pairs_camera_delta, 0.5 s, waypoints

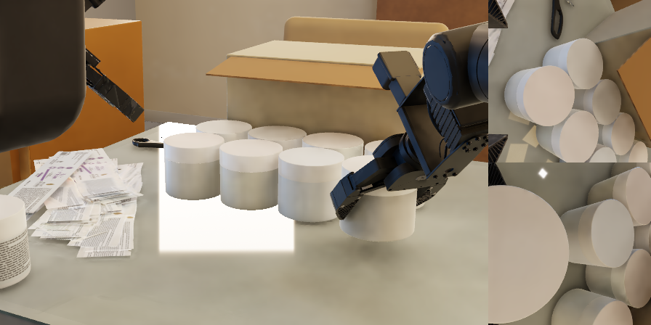R 177 65 953, -25 51 82, 93 -10 34, 99. L -176 -78 1123, 63 58 52, 44 28 -85, 107. Camera 397, 0 -95 -30

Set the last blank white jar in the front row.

R: position x=+16 y=-14 z=+44 rotation rx=+0.7 ry=+0.4 rz=+0.2 grip=-41 | L: position x=-21 y=-4 z=-7 rotation rx=-1.0 ry=-1.4 rz=+0.4 grip=+1
